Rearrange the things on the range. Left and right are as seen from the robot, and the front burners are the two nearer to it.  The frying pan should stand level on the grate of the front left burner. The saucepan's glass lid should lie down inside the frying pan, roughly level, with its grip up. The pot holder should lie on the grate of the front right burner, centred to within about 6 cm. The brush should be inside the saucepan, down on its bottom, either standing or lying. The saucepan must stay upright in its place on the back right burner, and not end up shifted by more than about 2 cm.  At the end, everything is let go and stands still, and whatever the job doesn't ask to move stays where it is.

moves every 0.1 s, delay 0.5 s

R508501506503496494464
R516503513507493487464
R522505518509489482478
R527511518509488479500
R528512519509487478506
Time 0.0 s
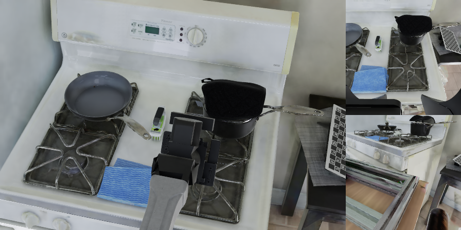C546 R506736427519568571597499475075

R527509521510486478500
R525506522511485477500
R525504523512484477500
R524506524511484476500
R524509524510484476500
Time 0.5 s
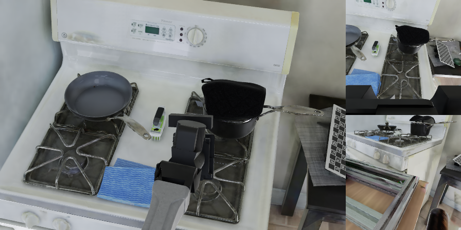C546 R513736432523558578597485483038

R524512525509484477500
R523516524509484477500
R523516523509484477500
R521514523509483477500
R520512522510483476500
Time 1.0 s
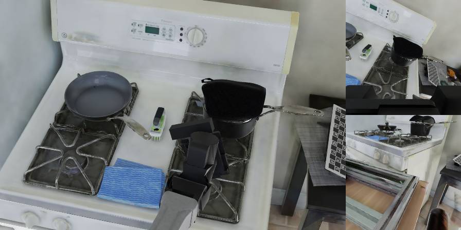C546 R523736439524539589592461492038

R519511521510483476500
R518513520510483476500
R517513520510483476500
R516513519510484476500
R516510519511484476500
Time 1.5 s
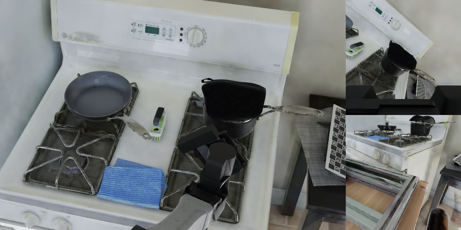C546 R534739447517522596579439499038

R517504519512484475500
R519498520513484474500
R519495520514484474500
R518498519513484474500
R516504519512484475500
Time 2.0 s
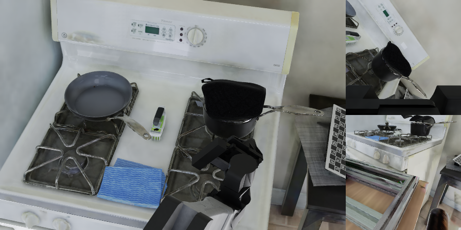C546 R544744455505507600561420503038

R516508518511485475500
R515511522509488476500
R513513524507491478500
R510514523505494481500
R507516520503496485500
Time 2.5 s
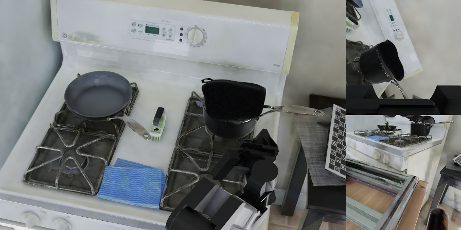C546 R554744464488492599536407497038

R505520517501497489500
R504523515499498492500
R503526513498499495500
R502528512496499497500
R501530512495499499500
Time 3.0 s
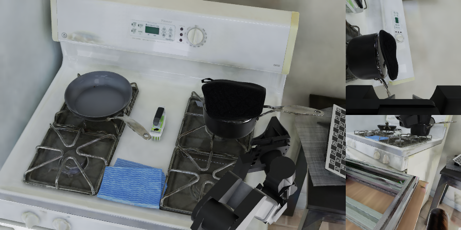C546 R562742474475485595510401487038

R500531513495498499500
R500532514495498500500
R499534514494498501500
R498534511493498502500
R497533509493498503500
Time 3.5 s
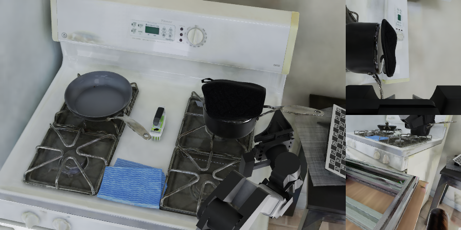C546 R565740478473482595497402481038

R497532507493498504500
R498532507493498504500
R497532506493498504500
R497532506493498504500
R497529505494498504500
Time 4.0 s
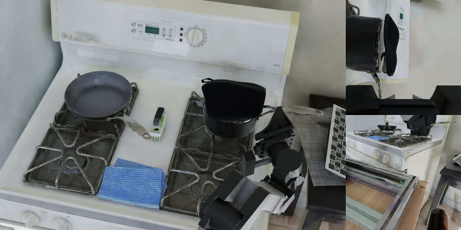C546 R566740480472482594492402479038

R498520503496499503500
R498509501
hold
R499497499
R500497499
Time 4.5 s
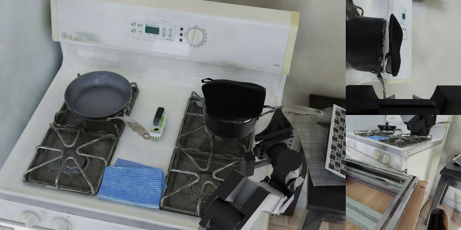C546 R566745481472485595494402482038

R500497499
R499497499
R500497499
R500498499
R499498499
R500497499
R500498499
R500498499
R499498499
R499498499
R499498499
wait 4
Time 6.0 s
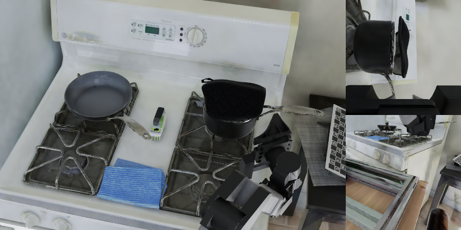C546 R565749482472487595496401485038

R500498500
R500498500
R495498503500499500493
R490498506500498500493
R483498510500496500500
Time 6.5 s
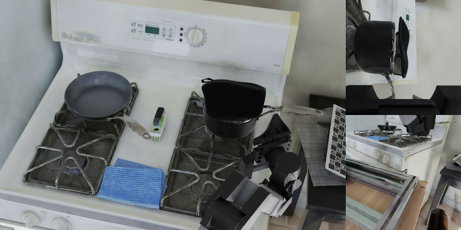C546 R565749482472487595496401485038

R478498512500495500500
R476498513500495500500
R478498511500496500500
R485498508500497500500
R489498506
R492497504500498500500
R492497504
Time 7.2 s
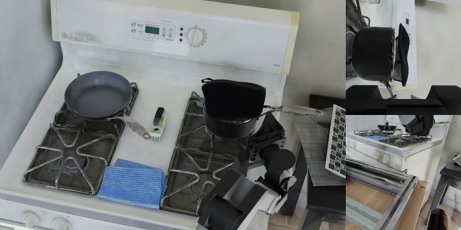C546 R560749485468487594496401485030

R494498503
R493498503500498500500
R493498504
R493498504
R493497504
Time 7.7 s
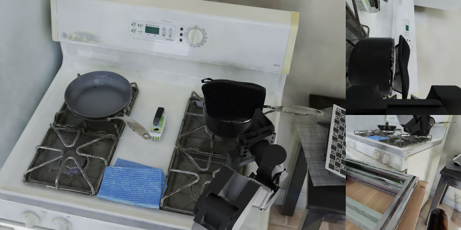C546 R554749488464487592497401485030

R493497504500498500500
R495498502
R498498501
R500498501
R500497501
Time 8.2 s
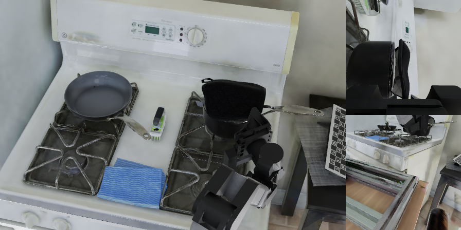C546 R551749489462487592497401485030

R500497501
R500497501
R500498501
R500498501
R500497501
R500497501
R500498501
R500497501
R500497501
R500497501
R501497501
R500498501
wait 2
R500500500500500500470
R500500500500500500470
R500500500500500500484
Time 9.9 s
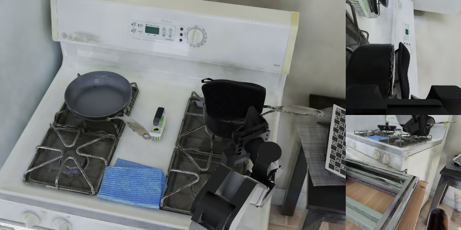C546 R550749490461487591497401484030

R500501499499500500493
R500503499499500501494
R500503499499500501494
R500503499
R500503499
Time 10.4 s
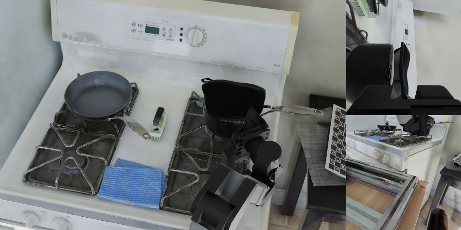C546 R550748490461486591497401484007

R500503499
R500503499
R500503499
R500503499
R500496499501500501494
R500489499503500502494
R500482499504500503494
R500475499506501503494
R500464499507501502494
R501455500509501500495
R501447500510502499495
R502442501511502498500
R503435501512503498500
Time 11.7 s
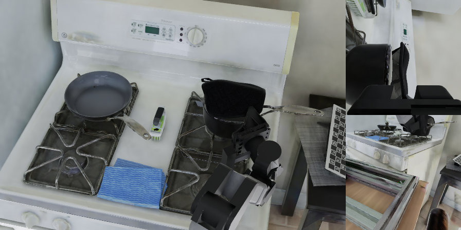C546 R549747490461485591499401483006

R503429500512503497500
R503441500511504497497
R504456499509504498497
R505471500507504499497
R505480501505504499497
